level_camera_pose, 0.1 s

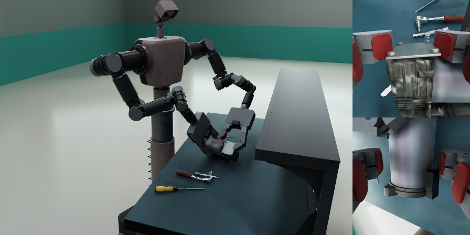R 211 778 1659, 45 74 50, -43 67 -60, 94. L 282 757 1563, -40 63 -66, -83 6 56, 35. Base. Camera 883, 0 34 94, 100 0 0
R553695665545574550457567440094 L570689641460563434417506556035 B500500500

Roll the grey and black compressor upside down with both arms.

R554697667544574551457567440087 L570689641460563434418506556002
